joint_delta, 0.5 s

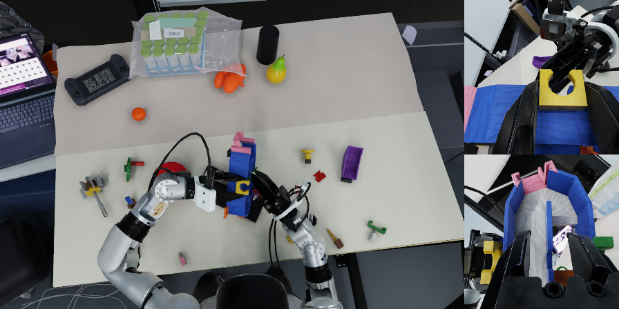R joints -13 -13 3 -25 81 26 9, 320 -25 204, 72 63 30, 56 -27 -78, 30. L joints -62 66 -42 -6 -44 -12 -51, 285 16 234, 7 -97 -25, -80 9 -59, 34. Camera 64 33 1021, 36 0 -93, -1 -100 -1

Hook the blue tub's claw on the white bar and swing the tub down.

R437530517551478486481493 L500500500500500500500466
